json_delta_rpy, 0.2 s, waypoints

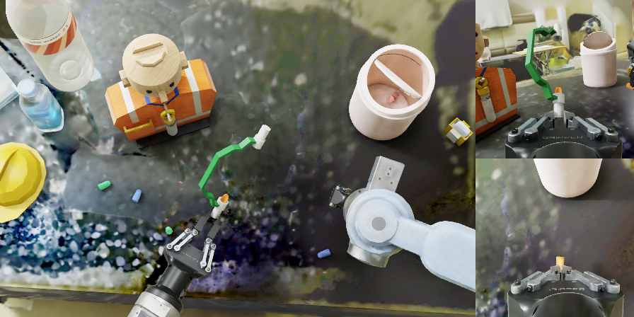R 417 -240 55, 35 -8 -93, -50 -86 -12, 3. L 428 5 87, 76 -62 -20, -65 -75 -14, 15. Camera 160 19 1231, 30 -6 -95, -19 -98 0

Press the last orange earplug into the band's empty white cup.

{"right": {"position": {"x": 2.5, "y": 25.0, "z": 20.4}, "rotation": {"roll": 5.1, "pitch": -9.9, "yaw": 2.5}, "grip": 0.02}, "left": {"position": {"x": 0.0, "y": 0.0, "z": -0.1}, "grip": 0.00}}
